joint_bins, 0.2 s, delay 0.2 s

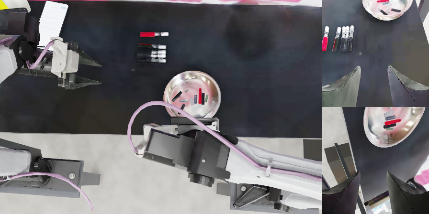R joints 79 81 61 -63 27 -17, 129 -108 121, 46 1 -89, 88 6 46, 41. L joints 2 88 48 -46 72 93, 253 168 106, 6 -95 -30, -99 -3 -11, 42. Camera -2 -9 855, 23 2 -97, 7 -100 0

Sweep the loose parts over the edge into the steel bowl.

done
